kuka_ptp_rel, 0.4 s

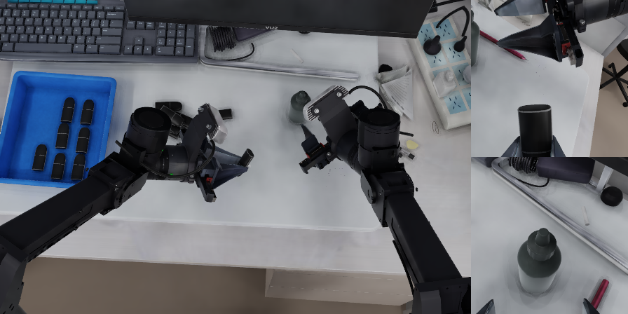R joints 13 97 60 2 -19 -23, 450 -143 79, 66 49 -57, 66 -74 12, 58. L joints -28 97 58 6 43 -2, 340 -9 106, 21 -89 -41, -81 -39 44, 20. Camera -1 -39 1110, 33 3 -94, 10 -99 0

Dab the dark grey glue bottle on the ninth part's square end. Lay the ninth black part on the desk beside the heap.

R: PTP_REL {A1 -0.14, A2 -0.01, A3 0.60, A4 -1.31, A5 -0.35, A6 -0.90}
R: GRIP(57.0)
L: GRIP(8.1)
